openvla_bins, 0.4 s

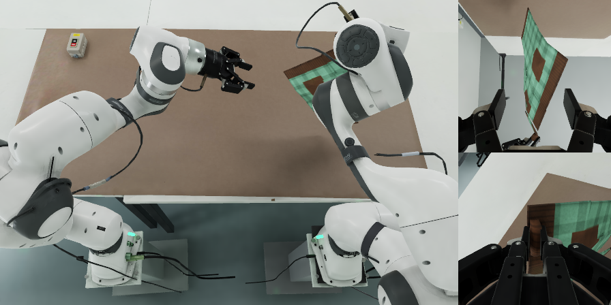R 347 -304 830, 39 -37 84, 55 83 11, 14. L 64 -225 956, 86 15 48, -7 -91 41, 67. Camera 1123, 0 -41 -91

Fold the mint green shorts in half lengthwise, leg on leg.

128 129 128 129 127 127 1 128 128 128 128 128 128 192
